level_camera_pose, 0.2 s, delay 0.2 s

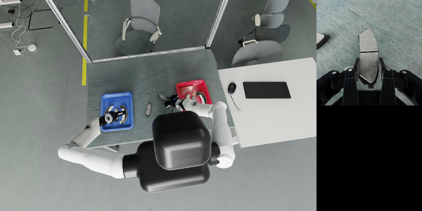R 43 1214 523, -52 71 48, 68 1 73, 36. L -289 1140 392, 32 81 49, -90 42 -10, 55. Camera 1260, -2 93 36, 100 2 0
R511804381448571548568501573036 L428785348532581549410542490055

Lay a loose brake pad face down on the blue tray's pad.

R510791380441568544570514570000 L436781348547571552420559491060
